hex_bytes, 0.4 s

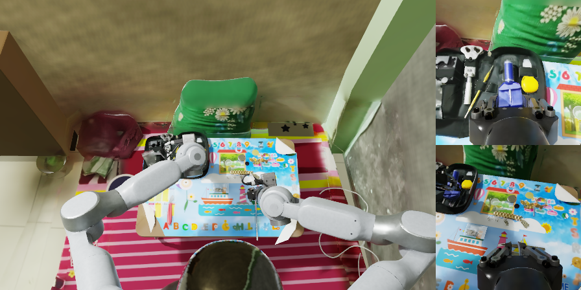R 152 1221 473, -10 87 49, 98 0 20, 13. L -82 1283 622, -7 90 43, 99 0 15, 47. Camera 1304, 2 88 47, 100 -2 0

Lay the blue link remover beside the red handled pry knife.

800800800800800800E0E8C3801666800800800BE4
